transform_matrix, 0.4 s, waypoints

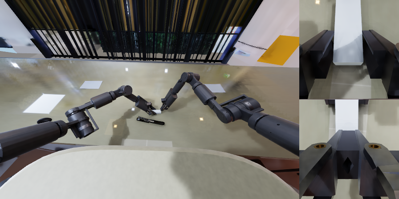R 598 -97 50, -1 31 -95, 100 5 0, 0. L 592 -30 19, 4 -67 -74, -100 -6 -1, 30. Base. Head 0 49. Camera 119 -1 708, 66 2 -75, 3 -100 0
right matrix: -0.047 0.999 -0.010 0.598 0.950 0.047 0.307 -0.097 0.307 0.005 -0.952 0.050; gripper: 0.000
left matrix: 0.038 -0.998 0.042 0.592 -0.743 -0.056 -0.667 -0.030 0.669 -0.006 -0.744 0.019; gripper: 0.030
base: 0.000 0.000 0.000
head: -0.001 0.850

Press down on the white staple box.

right matrix: -0.048 0.999 -0.009 0.594 0.949 0.049 0.313 -0.083 0.313 0.007 -0.950 0.044
left matrix: 0.038 -0.998 0.041 0.591 -0.743 -0.056 -0.667 -0.029 0.668 -0.005 -0.744 0.019; gripper: 0.026
base: 0.000 0.000 0.001
head: -0.004 0.848
